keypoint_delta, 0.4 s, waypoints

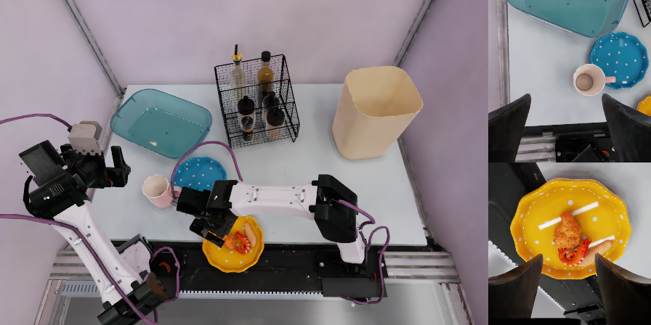R -94 851 277, -21 97 11, 46 0 89, 62. L -373 654 387, 7 58 81, 100 -1 -9, 86. Camera 943, -3 86 52, 100 4 0

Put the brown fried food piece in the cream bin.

R495572500498500496503500504 L500500500500500500500500500
